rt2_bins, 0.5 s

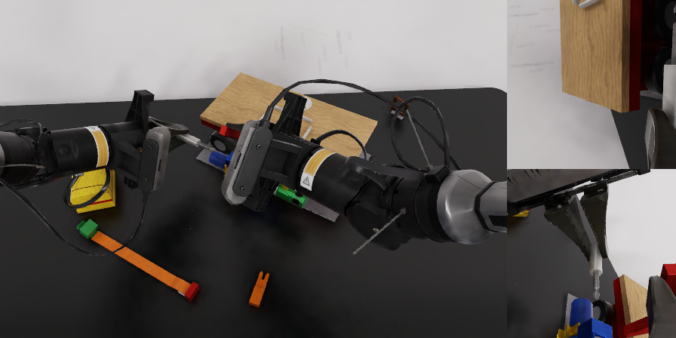R 388 52 171, 68 69 -24, 63 -38 68, 11. L 458 146 98, 59 -65 -48, -41 26 -87, 12. Camera 14 19 567, 62 2 -78, -1 -100 -3

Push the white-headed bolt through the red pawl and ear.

0 128 142 114 129 125 134 255 128 128 128 128 128 128 255
